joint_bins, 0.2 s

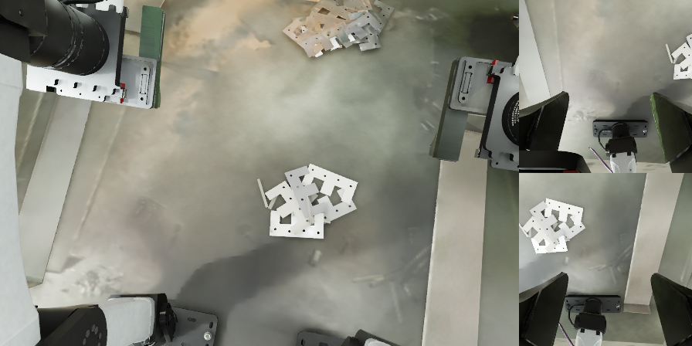R joints -12 86 109 -87 -5 -11, 277 -218 303, 45 0 -89, 1 -100 0, 87. L joints 11 86 111 -87 5 10, 280 215 311, 47 0 -88, 0 -100 -1, 87. Camera 67 4 696, 33 6 -94, 17 -99 0

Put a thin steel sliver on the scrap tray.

134 123 115 134 130 131 139 128 128 128 128 128 128 255
